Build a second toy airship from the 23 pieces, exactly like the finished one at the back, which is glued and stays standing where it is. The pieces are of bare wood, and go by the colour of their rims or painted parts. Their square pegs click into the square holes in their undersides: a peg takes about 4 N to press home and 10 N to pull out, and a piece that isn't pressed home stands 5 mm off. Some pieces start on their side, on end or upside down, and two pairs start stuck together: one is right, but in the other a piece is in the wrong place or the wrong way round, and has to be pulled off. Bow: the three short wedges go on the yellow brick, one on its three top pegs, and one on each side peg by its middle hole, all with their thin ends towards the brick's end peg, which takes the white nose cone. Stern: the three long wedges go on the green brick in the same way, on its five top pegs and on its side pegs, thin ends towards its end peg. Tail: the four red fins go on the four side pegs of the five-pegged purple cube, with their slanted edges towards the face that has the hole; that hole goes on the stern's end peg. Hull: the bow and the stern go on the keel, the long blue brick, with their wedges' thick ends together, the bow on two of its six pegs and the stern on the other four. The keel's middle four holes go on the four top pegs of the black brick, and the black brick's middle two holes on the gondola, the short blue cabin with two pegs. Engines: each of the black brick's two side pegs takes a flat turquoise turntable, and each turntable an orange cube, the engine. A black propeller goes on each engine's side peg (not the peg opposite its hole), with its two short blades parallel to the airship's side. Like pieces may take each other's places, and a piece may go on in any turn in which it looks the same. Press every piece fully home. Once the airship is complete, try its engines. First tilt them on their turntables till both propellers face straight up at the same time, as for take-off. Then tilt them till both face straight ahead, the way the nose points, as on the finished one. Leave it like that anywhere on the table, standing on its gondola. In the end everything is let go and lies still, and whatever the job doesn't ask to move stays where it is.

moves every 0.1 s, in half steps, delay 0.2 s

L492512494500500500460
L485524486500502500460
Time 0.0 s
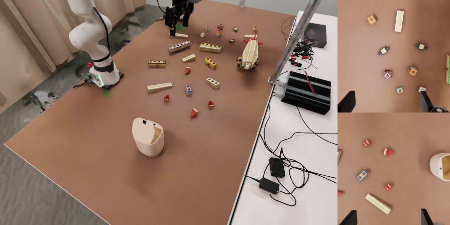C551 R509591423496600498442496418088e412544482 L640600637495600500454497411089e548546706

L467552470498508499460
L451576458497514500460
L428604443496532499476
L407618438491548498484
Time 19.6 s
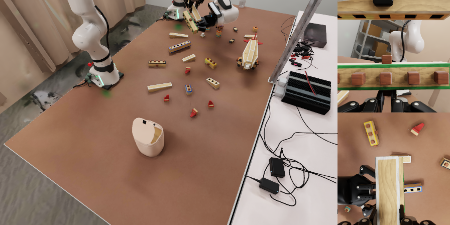C551 R534616533499595532407511464032e415544496 L529643540408499460463468587014e589598678

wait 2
L501514506
L502530511500500497490
L511552526492502477490
L517570538484506458490
L527576548477512438490
L535574554473514420490
L541570558472520411490
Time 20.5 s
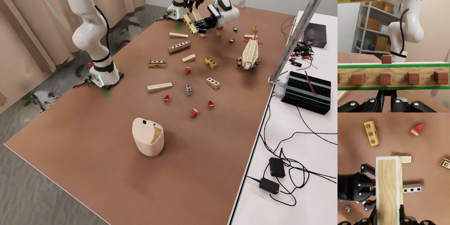C551 R534616533499595532407511464032e415544496 L530651542407507463462477590014e589598678

L544568565472524404490
L546570572475532404490
L548574573476536405490
L550576573478544406490
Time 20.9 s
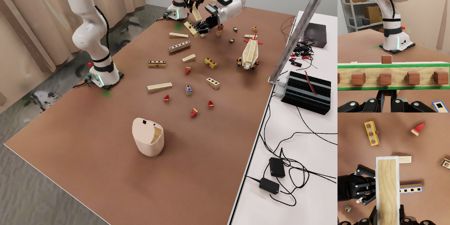C551 R534616533499595532407511464032e415544495 L536661548412537470470506595014e586590679

L553576570480548410490
L554576568483552412490
L556574565485556416490
L556570565490560420490
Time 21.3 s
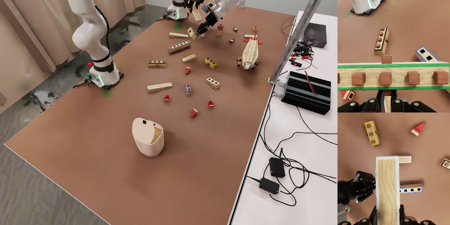C551 R534616533499595532407511464032e415544495 L542672557431570483501525597014e579579679

L556568562495564424490
L554566558500568427490
L551566556504570431490
L543578550506560445490
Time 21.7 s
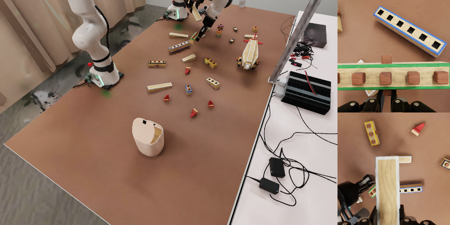C551 R534616533499595532407511464032e415544495 L549684564460592497541521589014e571573676

L536588545510548457490
L530578537506530475490
L521568526502516487490
L514550515499508494490
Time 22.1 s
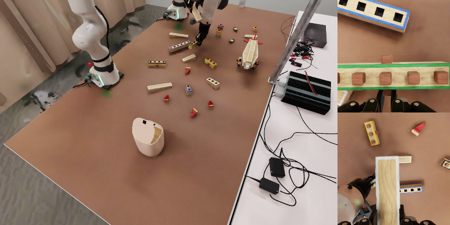C551 R534616533499595532407511464032e415544495 L554696569488599508569502573014e564573670

L512538511
L508522509
L505510506
L504502505
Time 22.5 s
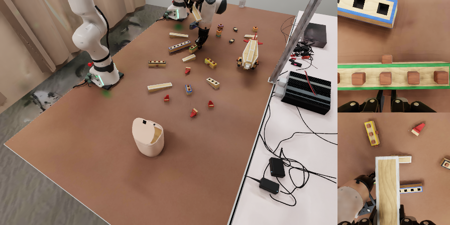C551 R534616533499595532407511464032e415544495 L556704571492599511571498570014e564576667

L504500505
L504500508
L504500511
L504496511
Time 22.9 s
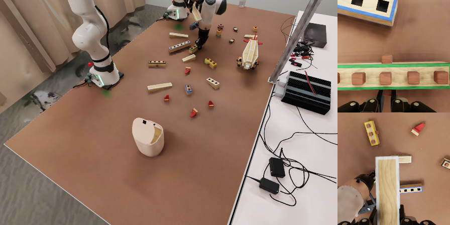C551 R534616533499595532407511464032e415544495 L556705570492599510572499570014e564576667

L503494510
L502492507
L500492503
L499496502
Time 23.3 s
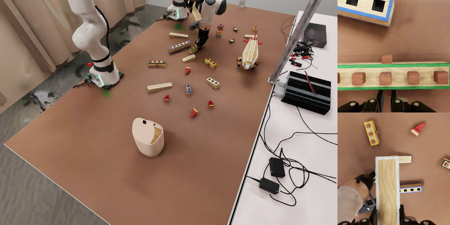C551 R534616533499595532407511464032e415544495 L556705571493599509572499569014e564576667

hold
hold
L498504499
hold
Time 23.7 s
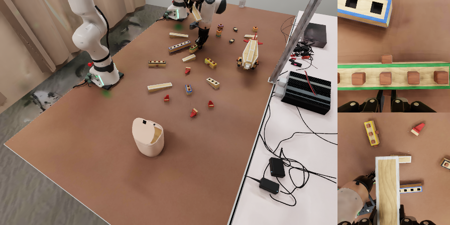C551 R534616533499595532407511464032e415544495 L557704572494599509573498569014e563575668

L497502498
L497502498
L497502498
L497502498
L497502498
L497510498
L497516498502498504490
L497520498
L498524496
L498526493
L497524490
L498522489
L498516489
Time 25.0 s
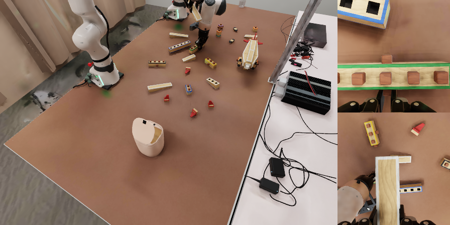C551 R534616533499595532407511464032e415544495 L556707573493599510572498569014e564576667

L501510488
L501506488
L502506487
L502506487
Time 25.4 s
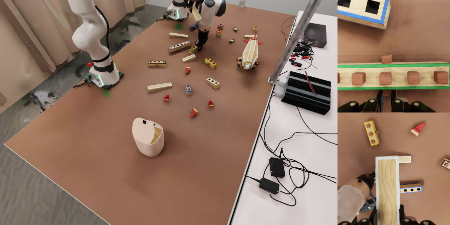C551 R534616533499595532407511464032e415544495 L556709573492599510572499569014e564577666

L502506487
L501506488
L502506491
L502504494
L500504497
hold
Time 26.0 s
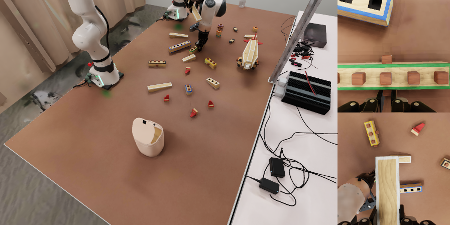C551 R534616533499595532407511464032e415544495 L556709572492599510572499569014e564578666

L499504502
L500504503
L500504503
L500504503
L500504503
L500504503
L500504503
L500504503
L500502503500500500514
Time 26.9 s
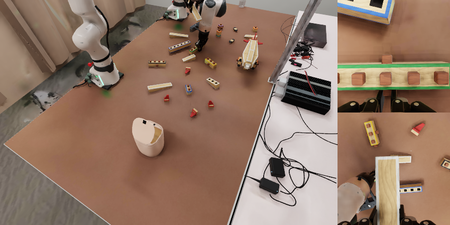C551 R534616533499595532407511464032e415544495 L556709571492599510572499569014e564578666

L500498500500500500512
L500498500500500500512
hold
L504472495
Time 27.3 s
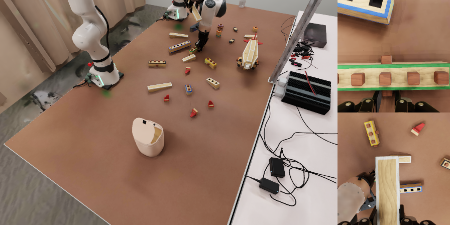C551 R534616533499595532407511464032e415544495 L556710571492599510572499569024e564578666

L505450494
L496418502500496500500
L485388514
L460372547502468497500
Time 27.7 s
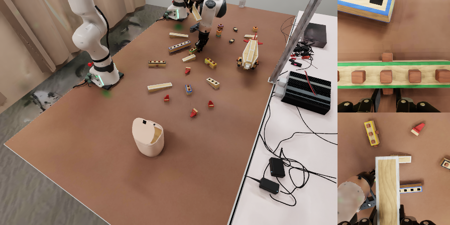C551 R534616533499595532407511464032e415544495 L556709570492599510572499569026e564578666

L438368579504442495500
L436386602506422492500
L445404614507412490500
L464424611508406489500
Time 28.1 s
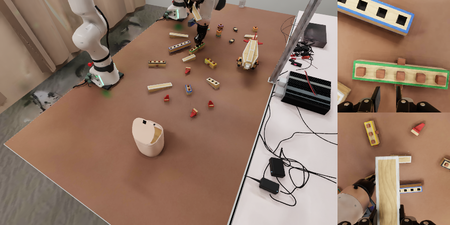C551 R534616533499595532407511464032e415544495 L551695570491599509559498580026e561571670

L477436598506404489500
L487444588503402490500
L492450581503402490500
L498452579503400490500
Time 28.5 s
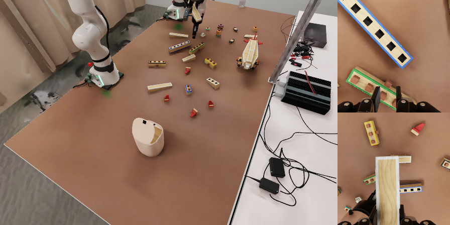C551 R534616533499595532407511464032e415544495 L544685582492599511517491598026e551559679

L501452578501400488500
L504450575500400490500
L505450576500400487500
L510450577500400487500
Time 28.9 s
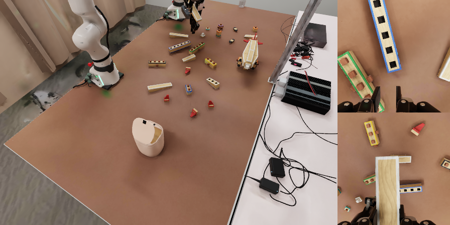C551 R534616533499595532407511464032e415544495 L542679589492599511467487594026e544552686

L511450576500400487500
R501488498 L512452577498400489500
R502478494498496499490 L515454576498400489500
R514496508496478492490 L518454579501400488500
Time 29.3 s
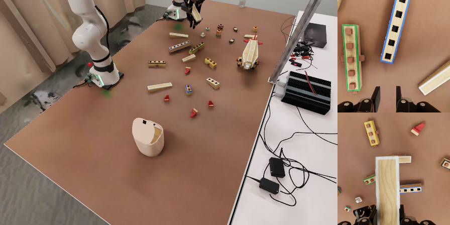C551 R534616533499595532407511464032e415544495 L542673596492599509425488566026e536547693

R526522522492460487490 L521456578501398488500
R536558539489440482490 L524456581500398490500
R548588553484426478490 L526456582502398491500
R559608562485416476490 L529458582502398491500
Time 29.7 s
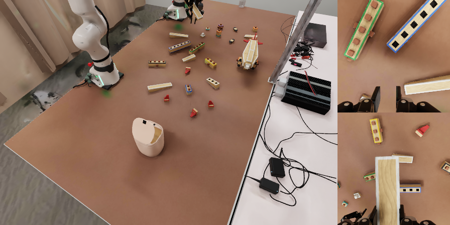C551 R534615534498595532413514453032e416544496 L543668603494600508403492521026e529544701

R562618567485412476490 L530458580502398491500
R564620565485410476490 L531460578499400492500
R564620565487410478490 L531460578499400492500
R562618567487410478490 L534462578499398492500
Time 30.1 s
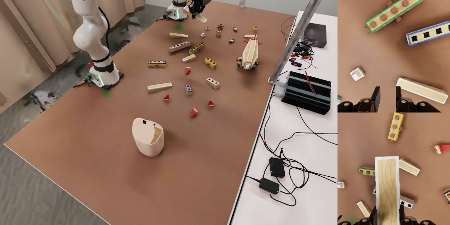C551 R539630542497597524441517421032e425548496 L547663611494600507404497471026e521542709

R561618568487408480490 L537462578499398492500
R560618570489408482490 L538464576499398492500
R560620573489408484490 L538466573499398492500
R560620570491408486490 L539468572498398493500
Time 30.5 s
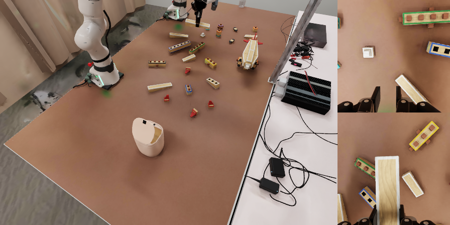C551 R545648551497599515486514402032e438555498 L552658618495600506430501429026e513542715

R560622570490408487490 L538468569498398493500
R558622569491408488490 L541470568498398493500
R557622568490408490490 L542470567498398493500
R552618561493422492490 L542472564498398493500
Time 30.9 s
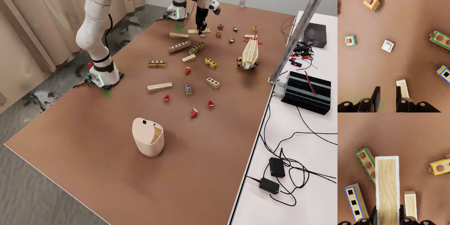C551 R550666560496600507533508406032e451566502 L558653624496600506474505404026e506543719

R548614553495438494490 L542474561498398493500
R540592537499462494490 L543476560496398492500
R533570522500478493490 L542478557496398492500
R528542513500488493490 L544480555496398492500
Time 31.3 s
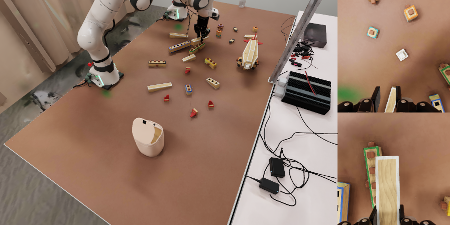C551 R554685567496600501566504425032e460578506 L565649631497600505524506403026e501545720

R522524507500492493490 L544480555498398493500
R518508509500494493490 L546482552496398495500
R517502510500496493490 L546482549496398495500
R517502510500496493490 L546480545496398495500
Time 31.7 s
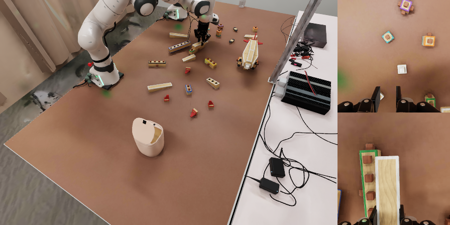C551 R556692568496600501569504428032e464584508 L573646636498600504568505427026e496546719

R516502509499496494490 L547480540496398495500
R514504511499496494490 L549478534496398495500
R513504510499496494490 L550476533496398495500
R513504510501496496490 L554476531496398495500
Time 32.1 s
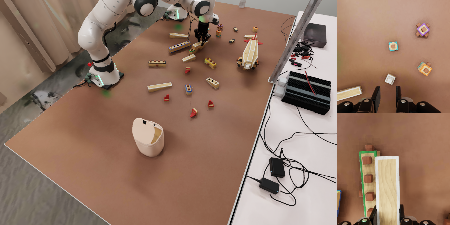C551 R556692568496600501569504428032e464584508 L581644641498600503595503470026e493548715

R510504507 L558476529496400495500
R505504504 L568476526495400496500
L576476525495400496500
L592476521494410498500
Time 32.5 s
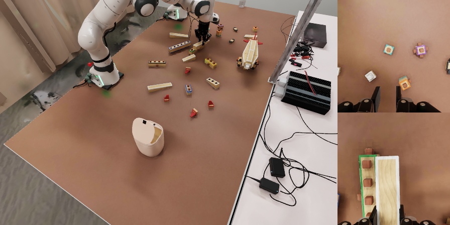C551 R558693569498600501571502429032e464585508 L591641645499600503598500520026e493548709

L602478517494420498500
L592484507493444502500e557496440
L582490501495464504500e561496448
L552496497496480505500
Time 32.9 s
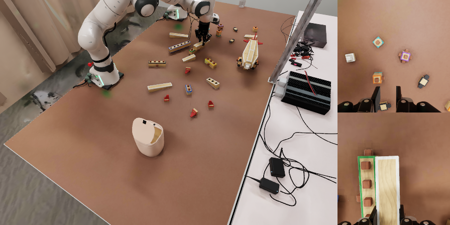C551 R558693569498600501571502429032e464586508 L605636649502600502580497560026e497548702

L524500495496488505500
L504502495496492505500
L496502499496494502500
L496502502498494503500
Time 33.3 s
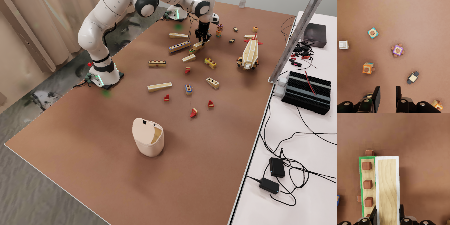C551 R558693570498600501571502430032e464586508 L614635648502600502574498567026e504547697

L495504504498494503500
L496502502496494502500
hold
hold
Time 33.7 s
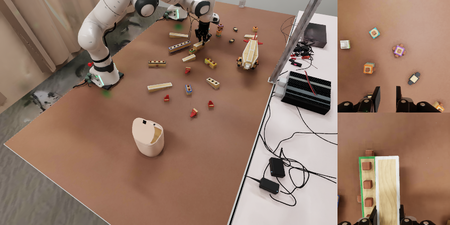C551 R558693570498600501571502429032e464586508 L613636648500600501573499569026e505547697

L499500504
L498500506
L498498506
L498498506
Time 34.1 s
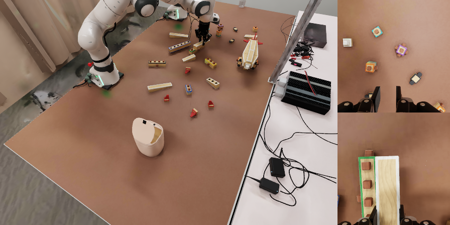C551 R558693569498600502571502429032e464586508 L613636648499600499571501570026e505547697

L498500506
L498502506
L499504504
L499506504
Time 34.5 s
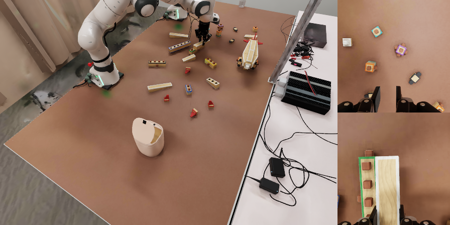C551 R558693570498600502571502429032e464586508 L613635648500600500571500570026e504548696

L500504503
R491498508
R484496515
R469494532
